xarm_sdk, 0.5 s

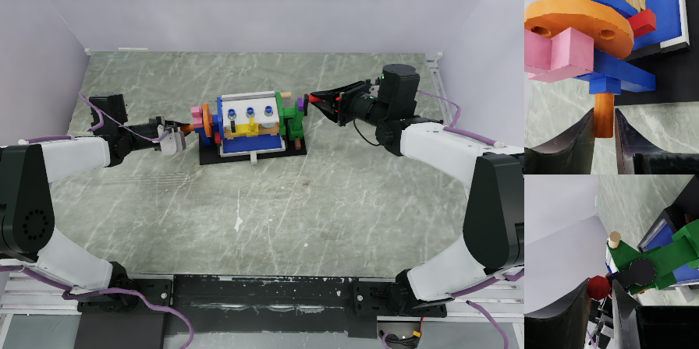R 446 -129 156, 70 57 -43, -45 -11 -89, 19. L 403 201 80, 43 -82 -39, -77 -10 -63, 16. Camera 1 -1 720, 39 1 -92, 1 -100 0
right.set_servo_cartesian([445.8, -129.5, 156.5, -115.8, 10.3, -55.7])
right.set_gripper_position(178)
left.set_servo_cartesian([402.6, 200.5, 80.2, -121.4, -41.9, -130.3])
left.set_gripper_position(155)

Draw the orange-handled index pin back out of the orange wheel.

right.set_gripper_position(117)
left.set_servo_cartesian([400.1, 215.8, 82.0, -120.0, -41.9, -131.1])
left.set_gripper_position(124)
